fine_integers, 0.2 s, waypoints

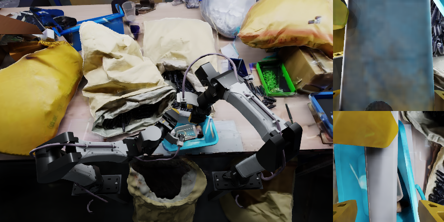R 234 -107 213, 0 47 -88, 100 -2 -1, 53. L 230 -34 195, 81 -56 -19, 0 31 -95, 73. Camera -163 -10 926, 50 0 -87, -3 -100 -2
23414,-10710,21288,-19747,-19211,-4745,5273,23010,-3383,19482,-6838,18589,-13463,7336

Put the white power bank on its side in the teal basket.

23082,-10732,20610,-19953,-19224,-4505,5196,23037,-3362,19466,-6824,18592,-13454,3259
